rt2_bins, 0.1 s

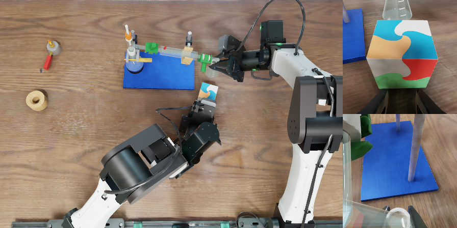R 475 -102 78, 18 86 -48, 98 -21 -1, 18. L 353 -73 16, 86 -27 -43, -30 -96 0, 27. Camera 31 33 906, 32 -1 -95, -1 -100 1

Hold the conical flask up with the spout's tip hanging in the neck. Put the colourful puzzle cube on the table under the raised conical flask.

0 129 127 129 128 127 128 255 128 128 128 128 128 128 183
